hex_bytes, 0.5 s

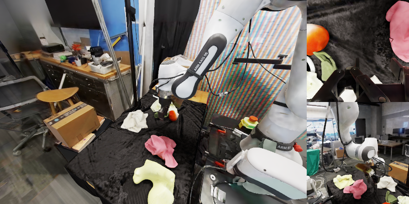R 75 485 532, 1 100 0, -43 1 -90, 58. Camera 616, 1 57 82, 100 -2 0

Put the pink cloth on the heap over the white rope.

868AEF8147F77FE912579
